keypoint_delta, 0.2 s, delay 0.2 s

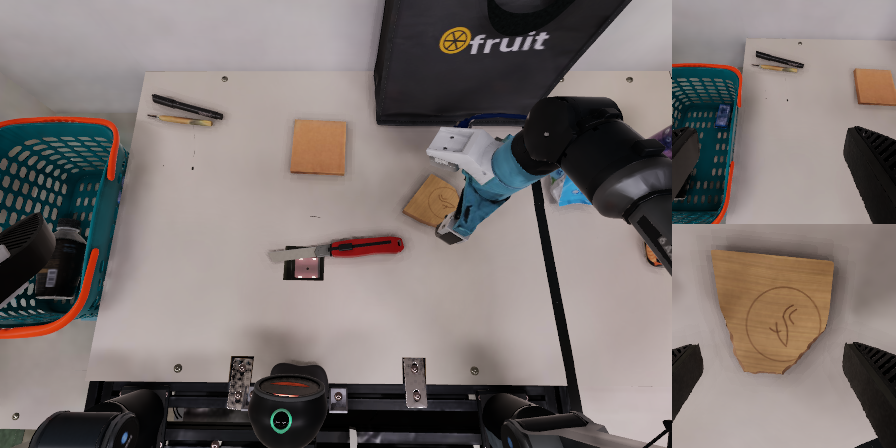R 201 529 188, -10 99 4, 53 2 85, 96. L -307 268 72, 3 65 76, 100 -2 -2, 96. Camera 585, -1 96 28, 100 1 0

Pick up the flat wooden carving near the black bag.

R498501503498499502497499502
